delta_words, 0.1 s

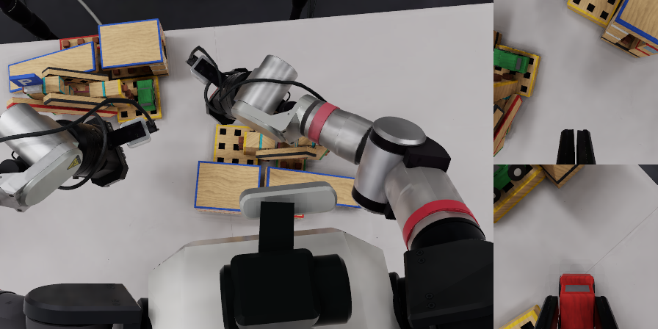R -45 1172 326, -31 92 24, 61 0 80, 30. L -245 1051 183, 24 96 11, 40 1 -92, 0. Camera 1224, 0 99 15, 100 0 0

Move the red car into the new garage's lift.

R right 1 down 9 tipaway 0 close 30 L right 0
